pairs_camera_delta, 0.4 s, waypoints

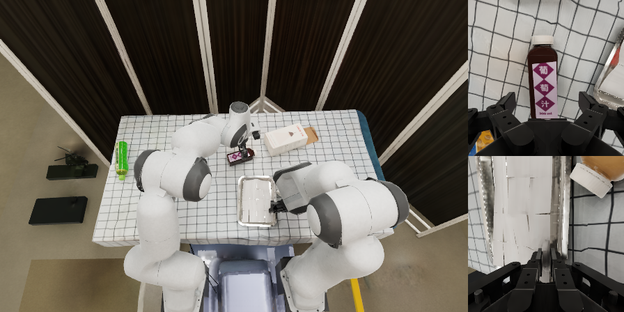R 180 249 1240, -48 42 77, 88 27 40, 10. L 33 -28 1330, 4 49 87, 31 82 -48, 85. Camera 1253, -2 -49 -87

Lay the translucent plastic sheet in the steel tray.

R: position x=-1 y=+0 z=-2 rotation rx=+0.1 ry=-0.1 rz=+0.2 grip=-10 | L: position x=+3 y=-2 z=+8 rotation rx=+0.2 ry=-0.9 rz=+0.1
